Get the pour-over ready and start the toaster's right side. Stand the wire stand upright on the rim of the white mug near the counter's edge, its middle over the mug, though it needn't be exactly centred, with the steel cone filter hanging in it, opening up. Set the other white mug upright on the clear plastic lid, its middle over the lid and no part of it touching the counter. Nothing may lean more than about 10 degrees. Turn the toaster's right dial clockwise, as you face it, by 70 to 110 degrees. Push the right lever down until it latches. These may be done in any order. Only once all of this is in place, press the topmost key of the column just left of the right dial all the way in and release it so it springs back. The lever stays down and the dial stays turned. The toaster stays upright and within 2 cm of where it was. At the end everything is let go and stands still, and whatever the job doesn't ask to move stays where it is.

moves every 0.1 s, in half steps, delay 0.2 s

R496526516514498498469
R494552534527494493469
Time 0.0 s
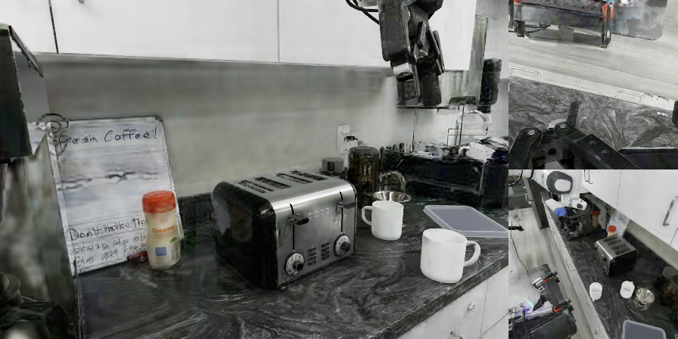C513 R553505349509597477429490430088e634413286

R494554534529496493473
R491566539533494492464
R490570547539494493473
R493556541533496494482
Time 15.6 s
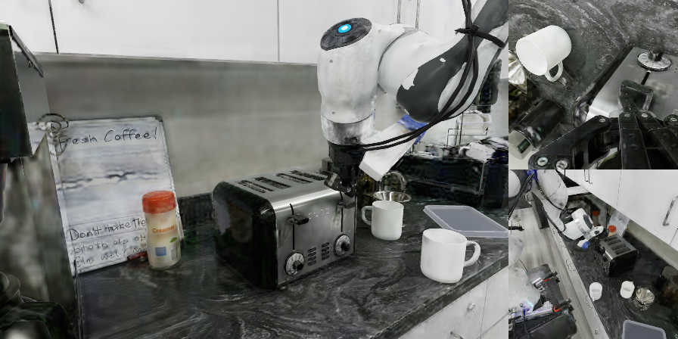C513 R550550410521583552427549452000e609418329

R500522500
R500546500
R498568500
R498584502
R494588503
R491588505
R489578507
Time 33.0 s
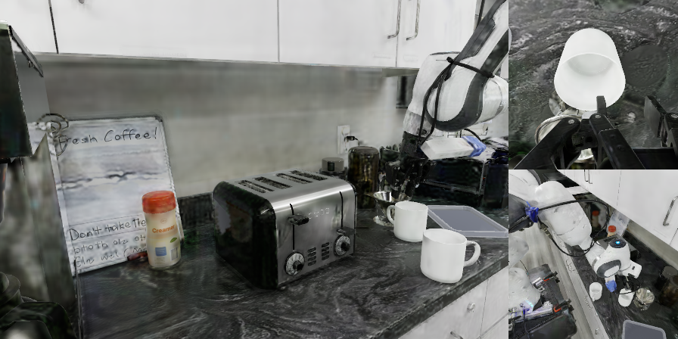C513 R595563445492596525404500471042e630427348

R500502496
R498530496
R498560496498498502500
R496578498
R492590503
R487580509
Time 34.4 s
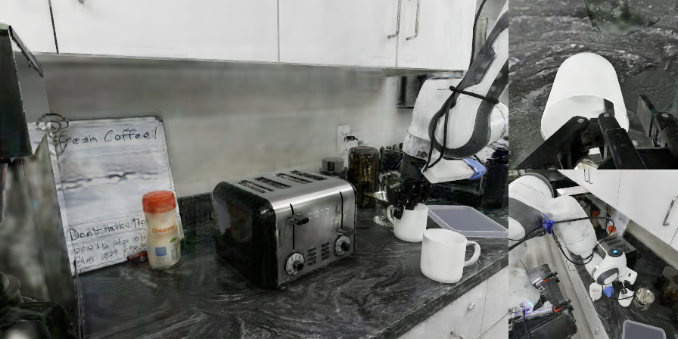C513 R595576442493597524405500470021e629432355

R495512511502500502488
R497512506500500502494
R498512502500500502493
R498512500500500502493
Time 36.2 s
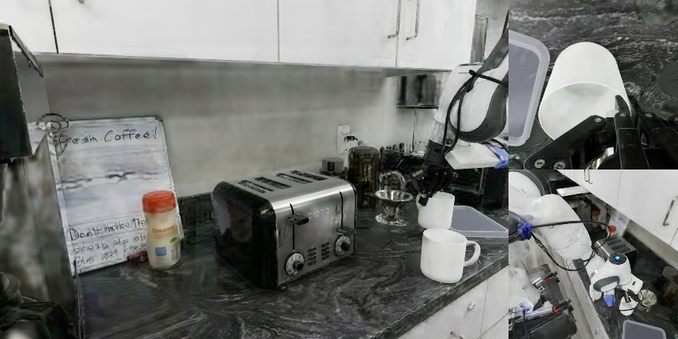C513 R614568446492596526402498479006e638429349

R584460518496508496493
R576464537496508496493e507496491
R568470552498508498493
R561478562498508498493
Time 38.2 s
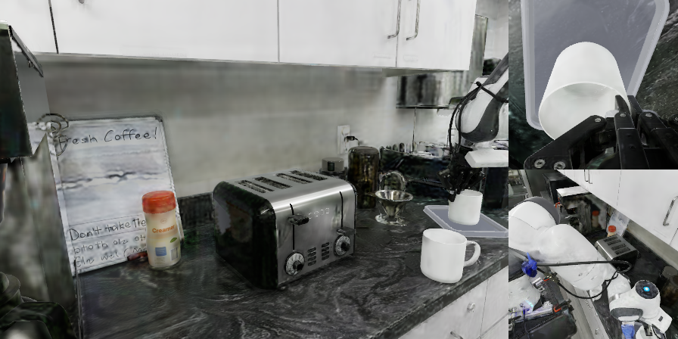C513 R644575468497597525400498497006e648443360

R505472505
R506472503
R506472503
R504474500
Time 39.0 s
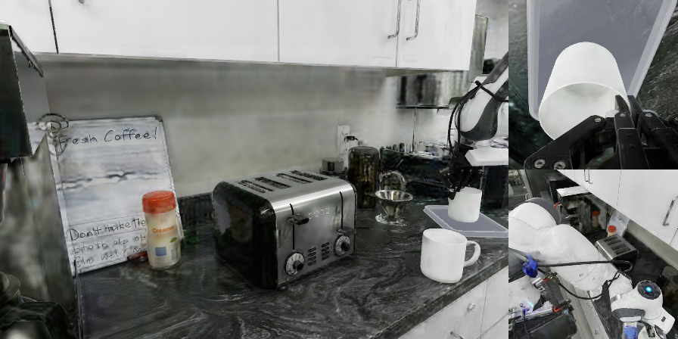C513 R646573470498597526400500495006e648443360

R495498491
R495502491
R497504492
R499504494
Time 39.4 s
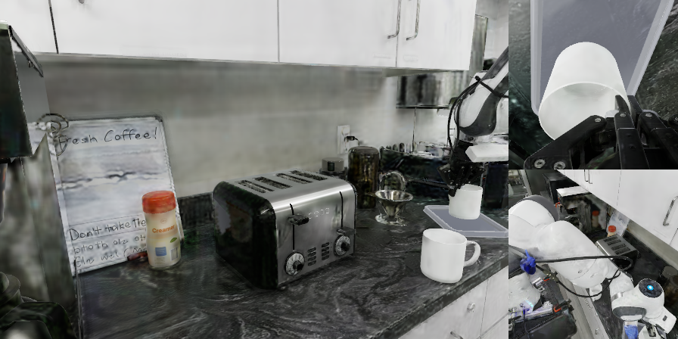C513 R645572469498597525400500495006e648442359

hold
hold
hold
R502498502
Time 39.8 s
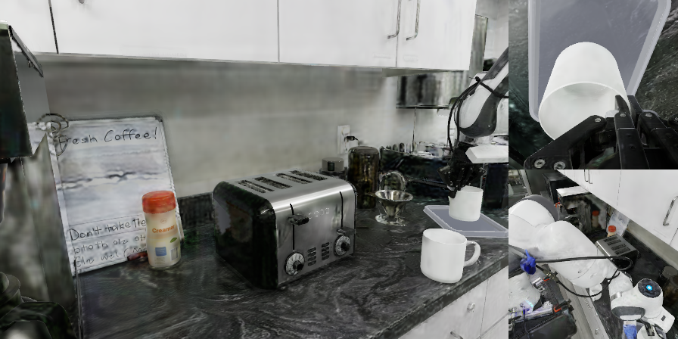C513 R645573468498597525400499495006e648442359

hold
hold
hold
hold
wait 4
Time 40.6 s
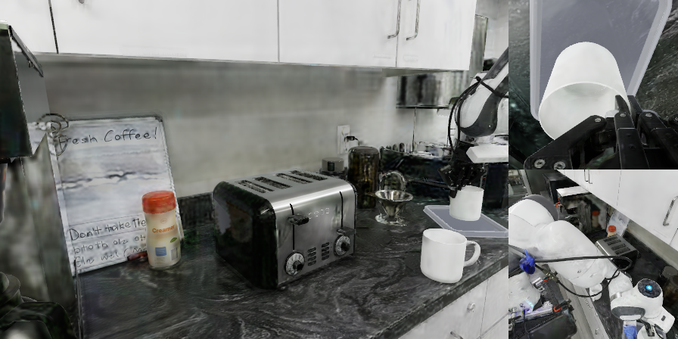C513 R645572468498597525400499495006e648442359

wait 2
R500516502500502500493
R500530504
R500536504
R501540506
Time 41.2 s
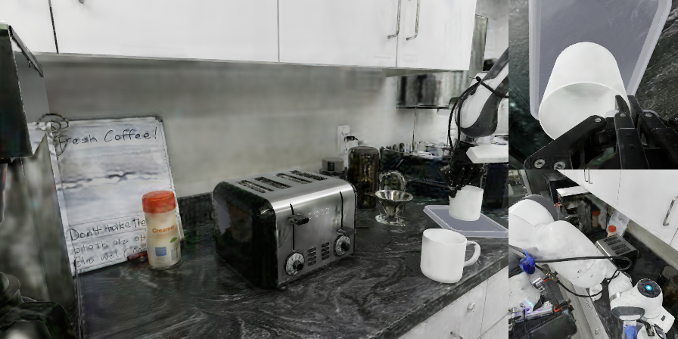C513 R645572468498597525400499495006e648442359

R503534508
R503526510
R503518512
R501516512
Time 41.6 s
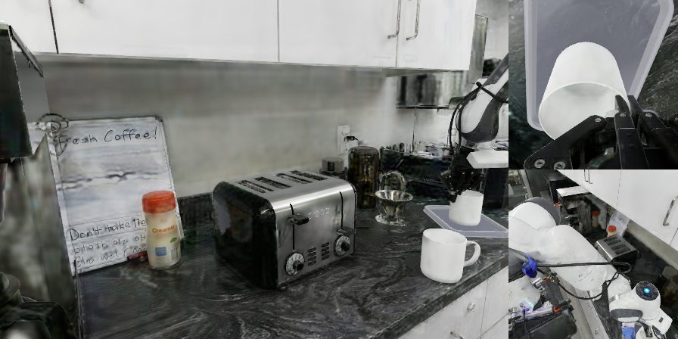C513 R645576468497597525400498495006e648443360

R501516510500502496536
R501516510500502498536
R501514506500502498534
R502510504500502500526
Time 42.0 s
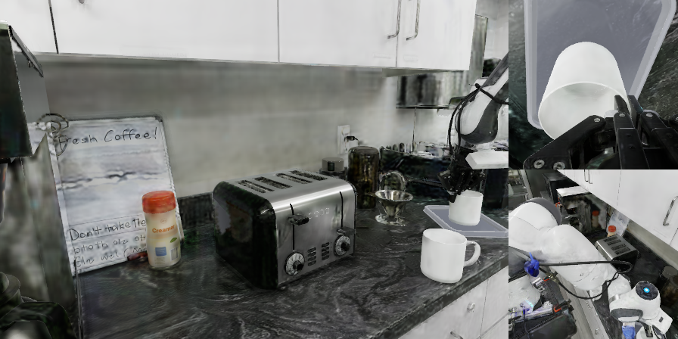C513 R645576468499597526400500495016e648444361

R504504502500502500517
R502498500500500500508
R500496500
R500496498
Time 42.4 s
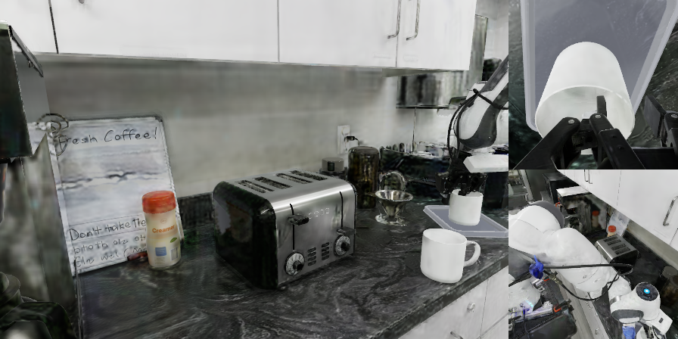C513 R645578469499597526400500496043e648445362

R498496496
R498496496
R498496496
R498498496
R498498496
R498452496
R498406496
R487382488500514504500
R477378475497526510500
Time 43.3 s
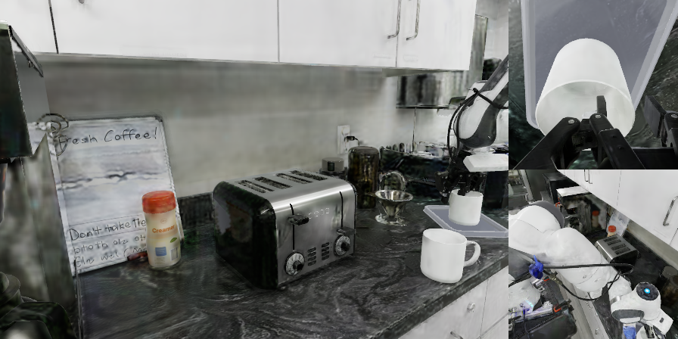C513 R645575471498596527400500496042e647443360

R460414461496538514500
R449452452496544518500
R446484449498548520500
R445498453498550520500
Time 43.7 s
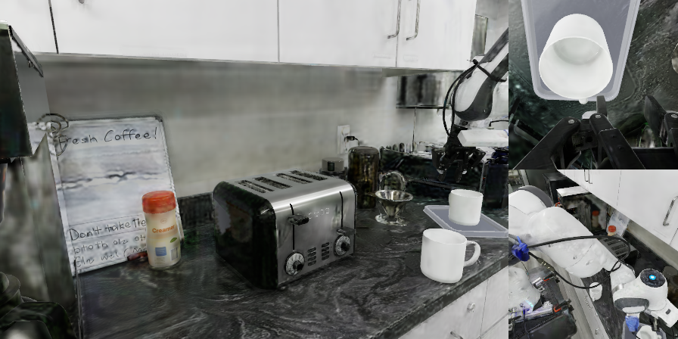C513 R642560472498596530400496508042e645437355

R448502462502552520500
R454500466502554518500
R455496469504554519500
R457494469504554519500
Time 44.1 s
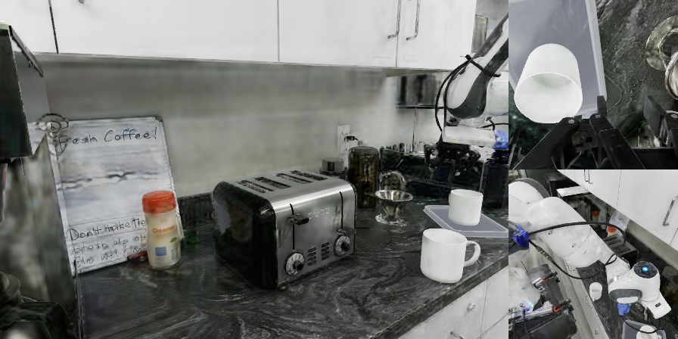C513 R632560467495595530407485534042e640433353

R457492469504552519500
R460494467504552519500
R460494467504554519500
R460494467504554519500
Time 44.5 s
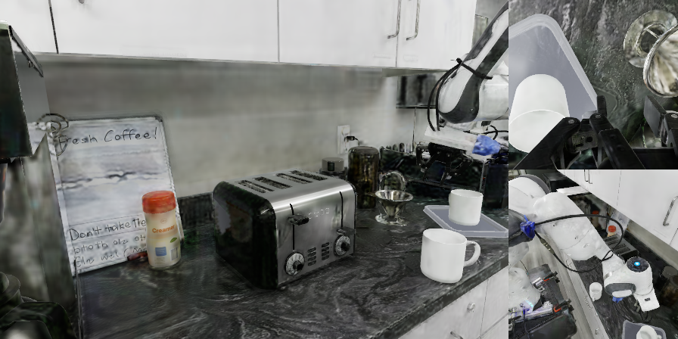C513 R625560465495594533420476555042e635431353

R460494467502554518500
R459494469502554518500
R459492469504554519500
R459494469504554519500
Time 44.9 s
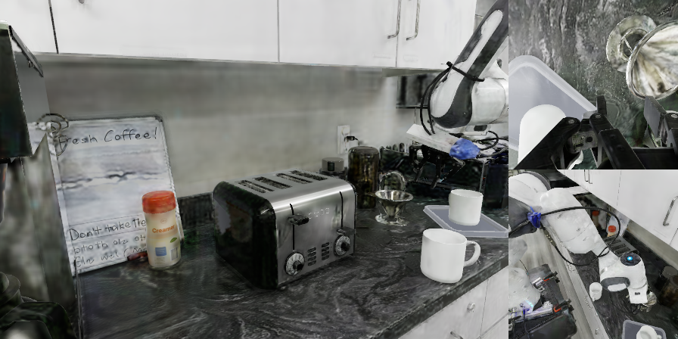C513 R618561463495593536439469573042e629430352

R459494469504554521500
R459494469504554521500
R459494469504552519500e436486476
R459496469504552519500
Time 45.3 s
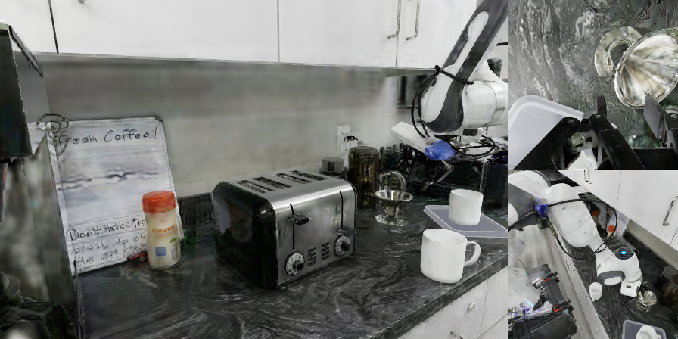C513 R611561461496592539463462585042e621429351

R471496472502538514500
R478504481503528510500
R493510487501522508500
R501516492501520506500
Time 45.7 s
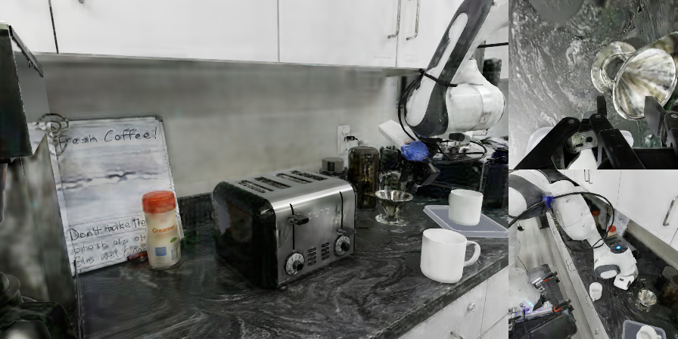C513 R604561459497591541483459590042e614428350

R500520496502516504500
R498524500502514504500
R496526502502514504500
R496526504502514504500
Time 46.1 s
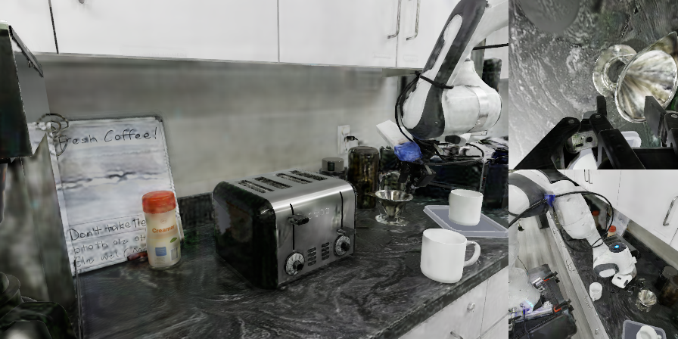C513 R604562458498591542490458590042e612429350

R496524504502512504500
R497518506502510502500
R501514506502506502500
R503510506
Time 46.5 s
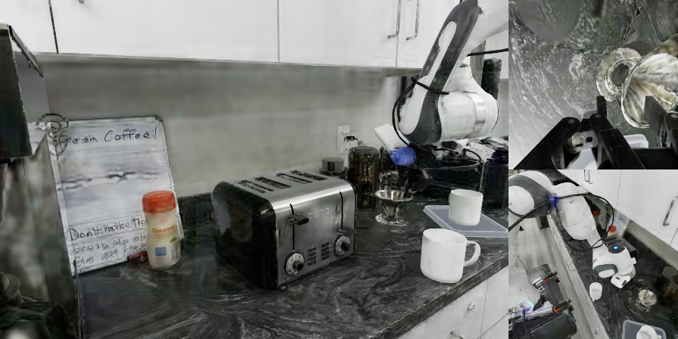C513 R602565458498591542495458591042e610430351

R505508507
R505506507
R505508507
R503506506
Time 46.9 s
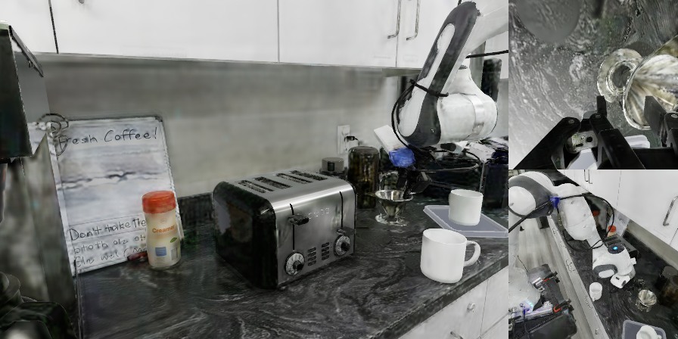C513 R602565458498591542496458591042e610430351

R501506506
R500504504
hold
hold
